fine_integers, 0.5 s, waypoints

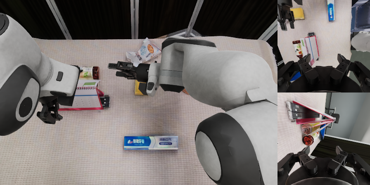R 536 140 141, 12 97 -20, -14 22 97, 85. L 329 245 309, -1 2 -100, -100 2 1, 85. Camera 168 9 853, 36 3 -93, 9 -100 1
53574,14012,14103,-422,23043,18539,8468,32905,24524,30882,-21943,22366,294,8494

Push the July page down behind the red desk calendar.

52068,13675,14996,-573,23291,18878,8495,32902,24525,30879,-21943,22366,295,8494
